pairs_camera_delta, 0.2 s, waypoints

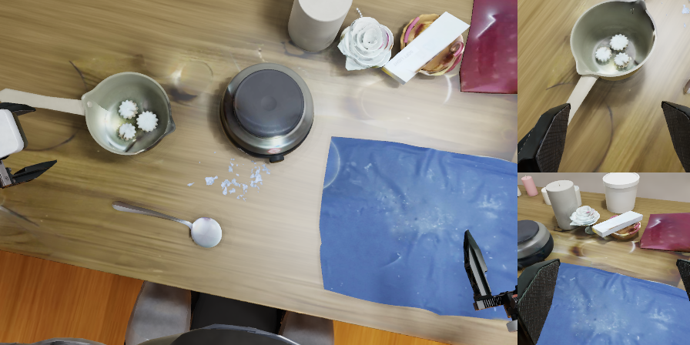R 286 71 693, -20 -90 39, 98 -15 14, 82. L -272 -44 739, 56 -25 79, 37 93 3, 65. Camera 870, 5 -13 -99

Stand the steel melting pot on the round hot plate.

L: position x=-4 y=-11 z=+9 rotation rx=-1.6 ry=-4.8 rz=+5.1 grip=-1
